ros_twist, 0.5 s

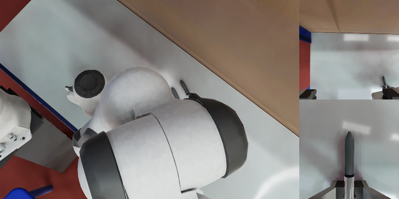R 190 104 13, 0 0 -100, 22 -98 0, 10. L 335 319 312, 1 0 -100, 2 -100 0, 78. Camera 77 -161 1063, 21 17 -96, 64 -77 0

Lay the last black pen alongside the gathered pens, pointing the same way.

right_twist: {linear: {x: 0.020, y: -0.024, z: 0.079}, angular: {x: -0.01, y: 0.00, z: 0.24}}
right_gripper: {position: 0.005}
left_twist: {linear: {x: 0.000, y: 0.000, z: 0.000}, angular: {x: 0.00, y: 0.00, z: 0.00}}
left_gripper: {position: 0.078}
